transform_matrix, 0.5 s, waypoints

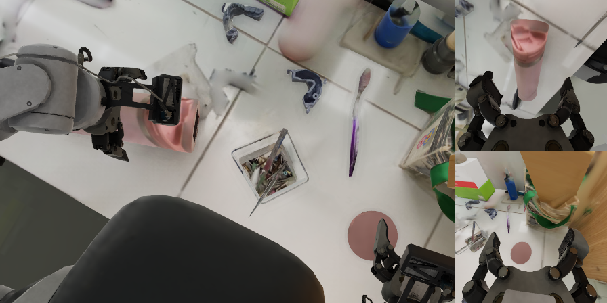R 348 -239 164, 94 15 -30, 16 -99 0, 121. L 297 234 124, 21 -21 -96, -90 -42 -11, 119. Camera 168 -11 1183, 14 8 -99, 48 -88 0
right matrix: 0.294 0.157 0.943 0.348 0.044 -0.988 0.150 -0.239 0.955 -0.003 -0.297 0.164; gripper: 0.121
left matrix: 0.376 -0.903 0.209 0.297 -0.885 -0.416 -0.209 0.234 0.276 -0.106 -0.955 0.124; gripper: 0.119

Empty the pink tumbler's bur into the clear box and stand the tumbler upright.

left matrix: 0.343 -0.936 0.078 0.306 -0.939 -0.341 0.033 0.230 -0.005 -0.085 -0.996 0.111
